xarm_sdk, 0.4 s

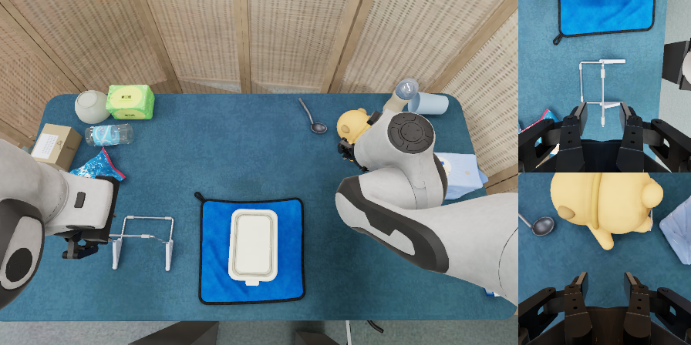R 578 -211 124, 27 -3 -96, -45 -89 -10, 43. L 314 309 289, 0 0 -100, -100 -8 0, 38. Camera 239 8 849, 36 4 -93, 11 -99 0
right.set_servo_cartesian([578.0, -211.1, 124.2, -174.0, -14.8, -28.6])
right.set_gripper_position(426)
left.set_servo_cartesian([314.4, 309.5, 289.4, -179.9, 0.1, -85.4])
left.set_gripper_position(384)

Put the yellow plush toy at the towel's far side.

right.set_servo_cartesian([604.9, -224.8, 125.2, -176.5, -18.5, -22.1])
left.set_servo_cartesian([314.1, 309.1, 290.3, -179.9, 0.0, -85.3])
left.set_gripper_position(387)
